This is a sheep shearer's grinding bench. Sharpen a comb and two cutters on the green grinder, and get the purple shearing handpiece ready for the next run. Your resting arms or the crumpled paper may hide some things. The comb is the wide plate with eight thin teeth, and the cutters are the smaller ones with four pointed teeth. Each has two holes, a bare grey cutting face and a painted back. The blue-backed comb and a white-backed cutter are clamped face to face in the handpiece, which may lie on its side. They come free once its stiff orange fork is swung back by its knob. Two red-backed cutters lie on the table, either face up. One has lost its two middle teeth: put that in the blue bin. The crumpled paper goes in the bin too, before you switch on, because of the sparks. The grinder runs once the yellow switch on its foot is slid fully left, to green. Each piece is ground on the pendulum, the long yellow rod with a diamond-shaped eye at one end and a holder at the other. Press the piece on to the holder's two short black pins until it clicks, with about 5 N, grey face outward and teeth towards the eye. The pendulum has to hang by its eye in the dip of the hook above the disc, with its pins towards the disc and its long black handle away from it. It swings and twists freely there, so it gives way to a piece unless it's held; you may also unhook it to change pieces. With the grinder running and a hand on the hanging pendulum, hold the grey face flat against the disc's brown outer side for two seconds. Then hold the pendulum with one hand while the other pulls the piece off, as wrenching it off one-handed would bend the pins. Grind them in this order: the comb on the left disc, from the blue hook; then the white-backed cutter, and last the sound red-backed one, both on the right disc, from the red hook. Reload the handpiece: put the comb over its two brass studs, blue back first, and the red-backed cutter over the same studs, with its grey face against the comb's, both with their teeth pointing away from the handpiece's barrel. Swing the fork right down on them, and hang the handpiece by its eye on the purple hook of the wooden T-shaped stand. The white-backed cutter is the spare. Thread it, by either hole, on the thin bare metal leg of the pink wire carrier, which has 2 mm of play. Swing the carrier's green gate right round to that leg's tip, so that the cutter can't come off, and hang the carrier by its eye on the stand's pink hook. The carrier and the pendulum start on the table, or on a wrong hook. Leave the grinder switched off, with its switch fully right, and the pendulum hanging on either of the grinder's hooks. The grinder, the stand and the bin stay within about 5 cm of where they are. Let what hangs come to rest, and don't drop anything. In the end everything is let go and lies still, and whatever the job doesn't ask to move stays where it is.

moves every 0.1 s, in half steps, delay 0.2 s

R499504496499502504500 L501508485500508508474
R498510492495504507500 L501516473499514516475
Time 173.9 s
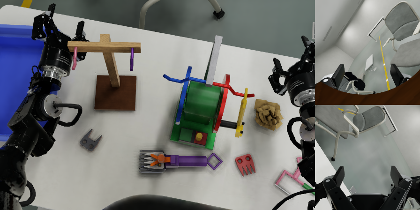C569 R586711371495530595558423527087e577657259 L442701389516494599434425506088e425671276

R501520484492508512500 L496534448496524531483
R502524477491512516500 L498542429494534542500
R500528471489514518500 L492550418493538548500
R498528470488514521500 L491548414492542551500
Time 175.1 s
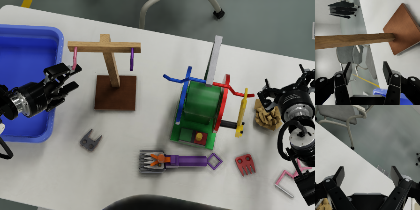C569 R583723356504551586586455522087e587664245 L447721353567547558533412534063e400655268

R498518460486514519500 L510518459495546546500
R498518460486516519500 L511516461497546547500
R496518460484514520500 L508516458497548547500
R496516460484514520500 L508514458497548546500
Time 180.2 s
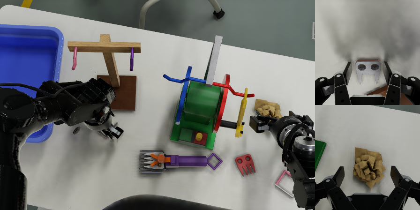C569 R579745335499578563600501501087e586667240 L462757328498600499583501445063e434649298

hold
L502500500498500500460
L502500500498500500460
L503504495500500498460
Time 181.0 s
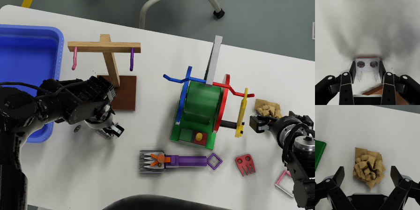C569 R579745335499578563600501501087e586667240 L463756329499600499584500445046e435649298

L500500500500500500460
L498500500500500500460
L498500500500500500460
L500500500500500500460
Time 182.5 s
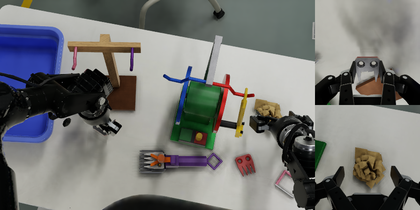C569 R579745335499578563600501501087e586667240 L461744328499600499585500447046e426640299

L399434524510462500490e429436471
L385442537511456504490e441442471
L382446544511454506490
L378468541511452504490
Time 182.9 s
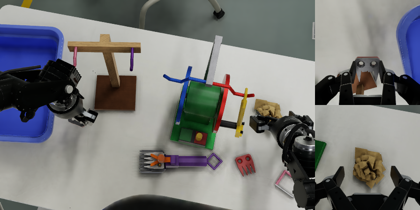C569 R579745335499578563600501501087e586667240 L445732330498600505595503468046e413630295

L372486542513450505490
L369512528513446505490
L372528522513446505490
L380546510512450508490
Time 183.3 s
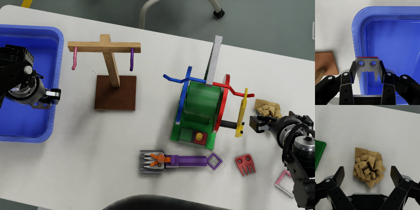C569 R579745335499578563600501501087e586667240 L421726339493599512600507502046e405625289

L391556506510454508490
L422576499507464505490
L442588497507472505490
L476584493502486502490
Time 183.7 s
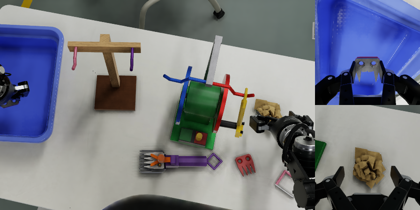C569 R579745335499578563600501501087e586667240 L398735343483597518592509537046e404632287

L496574491
L505552493
L504536491
L503518493
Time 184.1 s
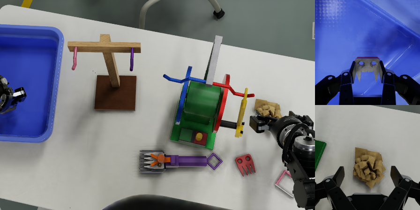C569 R579745335499578563600501501087e586667240 L392749344481596519588509546046e410644289

L501508494
L499502496
L499502496
L499502496
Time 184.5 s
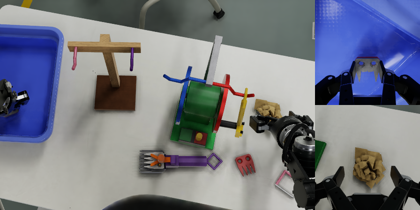C569 R579745335499578563600501501087e586667240 L393752343481596518589509546046e413648289

L499502496
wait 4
L500500500498500500525
L500500500500500500525
L500500502500500500522
L500500500500500500506
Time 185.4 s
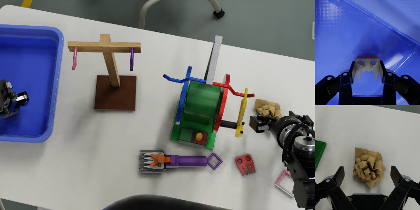C569 R579745335499578563600501501087e586667240 L393752342480596518589510545056e413648289

hold
hold
hold
R501518506
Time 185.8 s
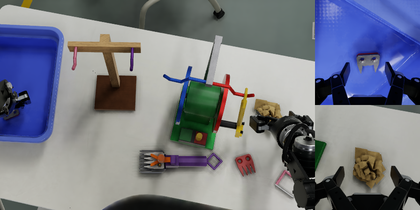C569 R579745335499578563600501501087e586667241 L393752342480596518589510545070e413648289

R500536512
R496542513
R493538514
R492532512
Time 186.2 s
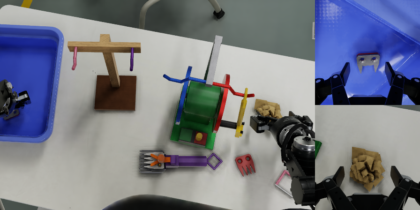C569 R581748336500578563600500500087e584666243 L393752342480596518589510545070e413648289

R491528508
R491520506
R493516506
R493508504
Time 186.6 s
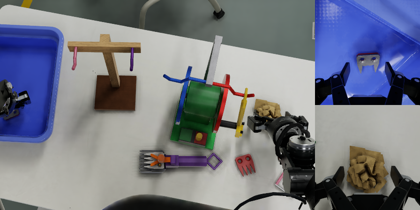C569 R580756338500578563600500500087e577665250 L393752342480596518589510545070e413648289

R492502502
R496502499
R498502498
R498502498
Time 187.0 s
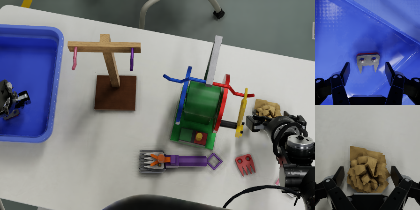C569 R580757339499578563600501500087e573664253 L393752342480596518589510545070e413648289

R496502499
hold
hold
hold
R500500500500500500460
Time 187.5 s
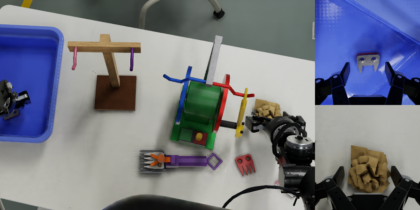C569 R579757339499578563600501500087e573664253 L393752342480596518589510545070e413648289

R500500500500500500460
R500500500500500500460
R501504496498502500460
R503504493498502498460
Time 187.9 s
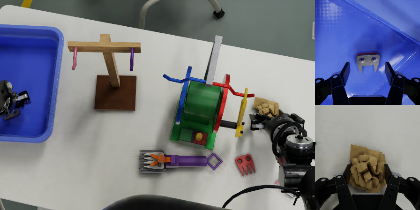C569 R579756340499577563600501501063e573664253 L393752342480596518589510545070e413648289

R503504493498502498460
R503506495498500500460
R503504495
R503504495
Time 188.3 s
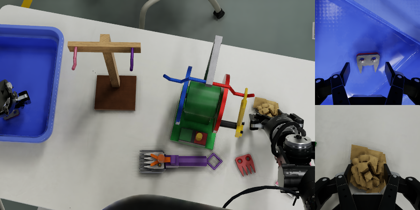C569 R579756340499577563600500501061e573664253 L393752342480596518589510545070e413648289

R503504493
R503504495
R503504495
R503504495
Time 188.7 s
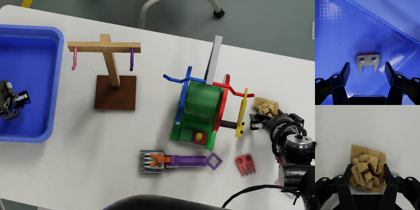C569 R579756340499578563600501501061e573664253 L393752342480596518589510545070e413648289

R503504495
R503504495
R503496495 L500490500500500500514
R503488495 L500480500500500500514
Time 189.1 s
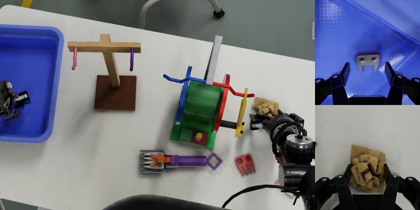C569 R579756340499578563600501501061e574664253 L393752342480596518589510545070e413648289

R504470497 L501456506500500500509
R504452501 L502438508
R503438495504498501490 L510420508501502496500
R503432485505494503490 L519410502501502494500
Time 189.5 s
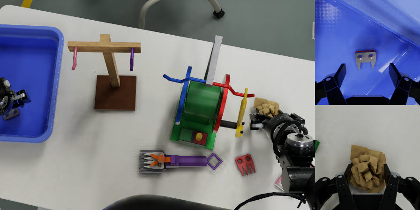C569 R579753339499579562600501501061e579665248 L392747341479596516589511545083e409643288

R499436465506488509490 L550418496497508486500
R494440450509482513490 L577430489494514479500
R490448429509478516490 L604444479493518473500
R484450420510474518490e576464419 L617452474490520471500
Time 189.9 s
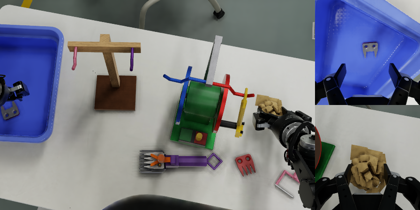C569 R576740334490576564599506508061e590665238 L399732340487598515591506541083e402630286

R477452415507474517490e567456427 L626458468490522469500
R473452416507472517490 L628460468490524469500
R452456424510472518490 L627462464490524469500
R439464429509472516490 L627460464490524469500
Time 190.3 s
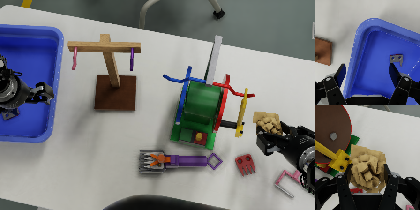C569 R570730319467569565594520527061e603660223 L423724333509599507596490527083e400624284

R411472442508472519490 L627460460490524469500
R395482456508472519490 L629460460490524469500
R376492474508472521490 L626460456490524469500
R365500486508474521490 L623460455492522471500
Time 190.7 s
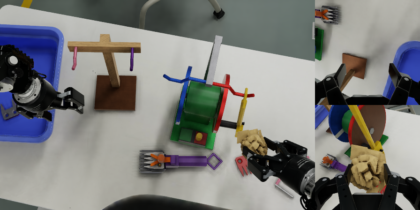C569 R555724306445559560583529547061e606656216 L447716325530595496595471513083e401622285

R362506501508476519490 L615466454493520473500
R359508508507476517490 L612470457491520475500
R358506516507478515490 L602486459492518479500e535510530
R357506519507480515490 L598496460494516481500
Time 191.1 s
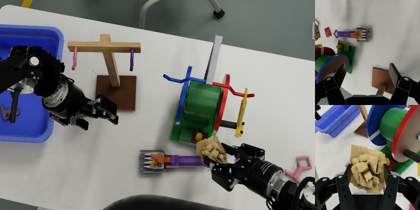C569 R529726303428548550569537563061e599664221 L470710317546587485589454503083e404623288

R375502517507484513490 L575514467496512489500
R393498513506486509490 L558526474499508494500
R427496511506490507490 L535528483
R449494508503494505490 L524522487
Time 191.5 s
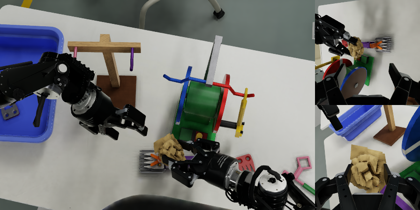C569 R504729305419540542557540572061e586671232 L486710311553582478583445497083e410627293

R476496505e492496520 L511514494
R488492502e503494514 L505506495
R501496506
R501494506
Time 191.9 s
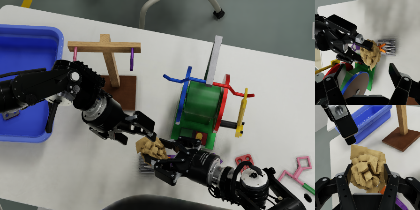C569 R495729306416537539552541575061e580672236 L490714309554581477583444496083e413630295

R501496504
R501496504
R500496502
R498496502
hold
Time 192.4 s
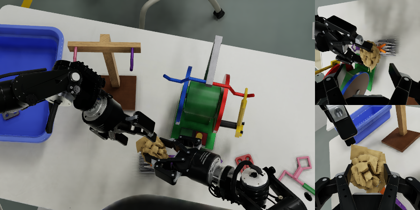C569 R495729306416537539553540575061e580671237 L490714309554581477583444496083e413630295

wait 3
L511516496
L523534491
L530540486
L530538486
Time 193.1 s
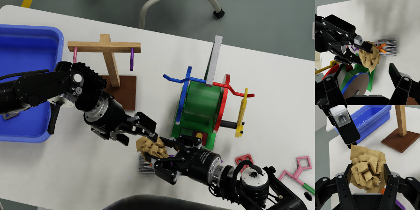C569 R495728307416537539553540575061e580671237 L492716309554581478583444496083e414632295

L524532489498500498500
L520528490
L515522493
L511514494
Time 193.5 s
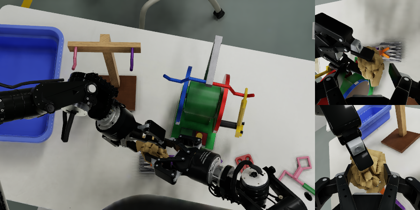C569 R495728307416537539553540575061e580671237 L497723307554581477582444496083e418637297

L506508499
hold
hold
hold
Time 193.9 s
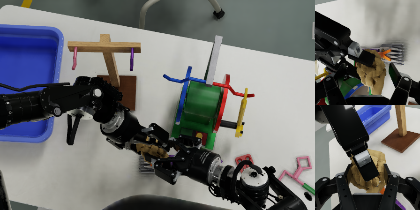C569 R495728307416537539553540575061e580671237 L499726306554581477582443496083e420639297

L500500500500500500460
L500500500500500500460
L500500500500500500460
L504496499500498498460
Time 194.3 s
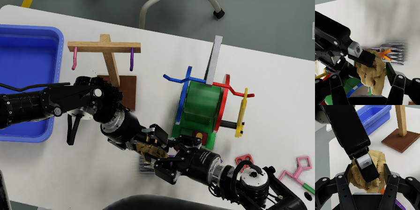C569 R495728307416537539553540575061e580671237 L498726306554581477583444496062e420639297

L507494496500500498460
L508492498500500498460
L508492498499500496460
L508494498
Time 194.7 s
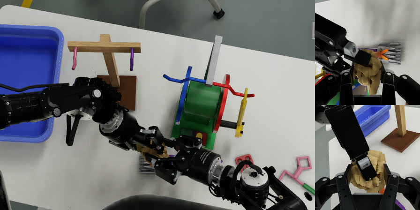C569 R495729307416538539553540575061e580671237 L497727306553582477583445496045e420639297

L508494498
L508494498
L508492498
L508492498
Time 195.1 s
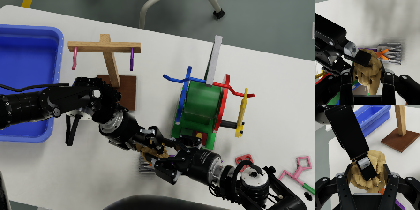C569 R495728307416538539553540575061e580671237 L497727306554581477583444496045e420639297

L508494498
L507494496
L508492498
R500498498500498500515 L508492498
R500498498500498500516 L508494498
R500498498500500500514 L507494496
R500502500 L504496499500500500465
R502504500 L500498500500500500466
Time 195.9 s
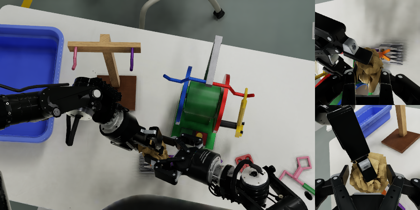C569 R495728307416537539552540575074e580671237 L498726306554581477582443496035e420639297

R502504500 L500500502500500500466
hold
R519492492 L495500505500498502490
R537484482 L493498506
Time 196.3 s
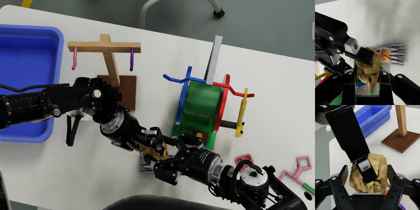C569 R495728307416537539553540575075e581671237 L499726305555580477582443497035e420639297

R564476475 L462498532502484502490
R579470466 L429500555505470503490
R564476473 L396506570508460509490
R541486482502500500500 L386506572508458509490
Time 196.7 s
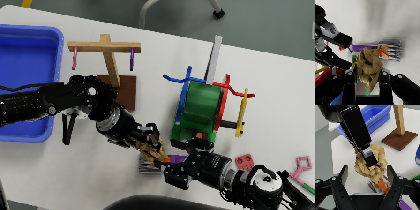C569 R503724303416537539552540575075e588669233 L494726310555581482583444502035e417638296

R515492493e519484502 L380504573510458508490
R502498500e510490510 L378504574510458510490
R499496504 L376500572510458510490
R501496504 L376496572512458510490
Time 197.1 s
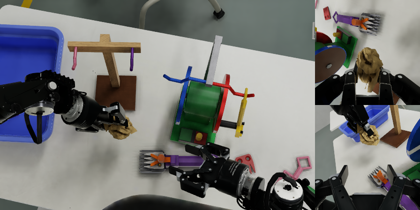C569 R509721299416537539552540575075e595666229 L473726324553585503582447521034e406633289

L375490570512458510490
L379486569512458510490
L380482571512458510490
L379480569512460510490
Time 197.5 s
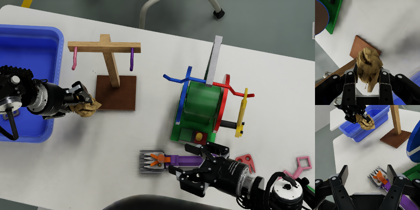C569 R509721299416537539552540575075e595665230 L452725337545586522577450538034e400629284

L379484569512458510490
Re504492511 L381490567513456512490
Re506492511 L391510557513460512490
L404524548510462510490e506536501
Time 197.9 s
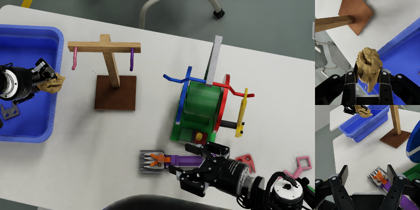C569 R509721299416537539552540575075e595665230 L426720353528586544565450557034e397628280

L429548535507466507490
L444566524506468507490
L472584512503476505490
L494592511502484502490
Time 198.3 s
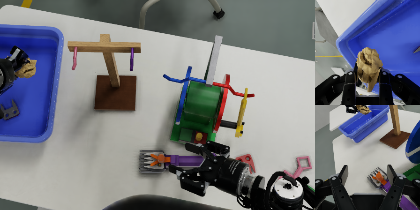C569 R509721300416537539553539575075e596664231 L408725363508583556551449569034e399634281

L506588501498492500490
L509578494
L507554494
L504538491
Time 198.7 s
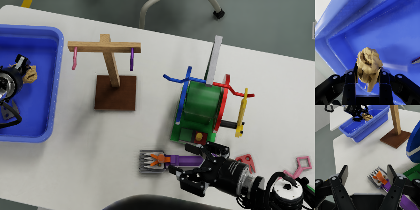C569 R509721299416537539552540575075e596664231 L405741366501581558545448573034e408647285

Re504494509 L501518496
Re504494509 L501510496
L499504496
L499502496
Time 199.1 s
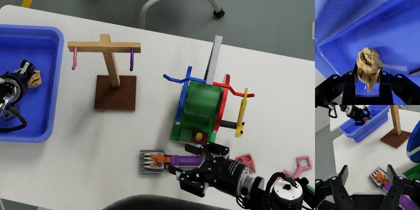C569 R509721299416537539552540575075e596664232 L406747365501582558545448573034e413653286

L497502496
L495502497
L495502497
hold
